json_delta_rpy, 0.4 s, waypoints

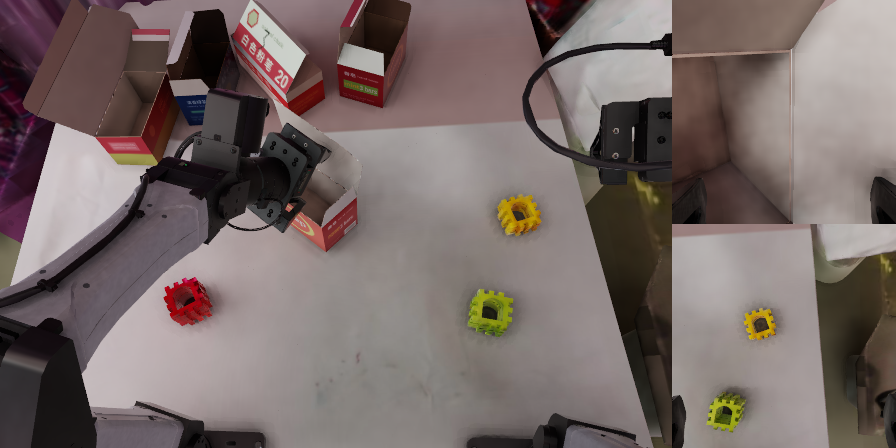R 277 -273 301, 46 0 -89, 0 -100 0, 98. L 360 78 115, 49 -43 -76, 59 -47 65, 80. Camera 2 -6 722, 42 7 -90, 3 -100 -6

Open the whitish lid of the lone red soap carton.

{"right": {"position": {"x": -0.1, "y": 0.0, "z": 0.0}}, "left": {"position": {"x": 6.4, "y": -1.9, "z": -1.7}, "rotation": {"roll": 5.0, "pitch": 4.4, "yaw": 0.6}, "grip": 0.91}}
